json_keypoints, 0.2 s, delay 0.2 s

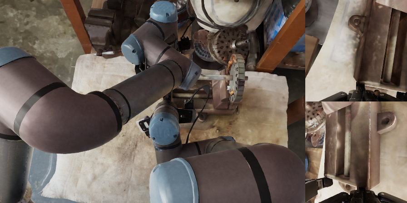R 478 -16 28, 57 0 -82, -82 -9 -57, 0. L 568 -9 32, -20 -10 -97, -94 -25 22, 0. Camera 75 -14 1010, 38 5 -92, 12 -99 0
{"right": {"points": [409.5, -16.2, 126.7, 486.3, -15.3, 33.9, 469.9, -17.0, 22.5]}, "left": {"points": [592.6, 2.9, 149.0, 558.7, -11.5, 34.3, 578.0, -6.3, 29.8]}}

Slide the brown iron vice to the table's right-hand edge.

{"right": {"points": [416.3, -49.1, 128.7, 493.0, -49.5, 35.9, 476.4, -51.0, 24.4]}, "left": {"points": [599.9, -31.9, 149.6, 565.8, -46.7, 35.0, 585.1, -41.9, 30.5]}}
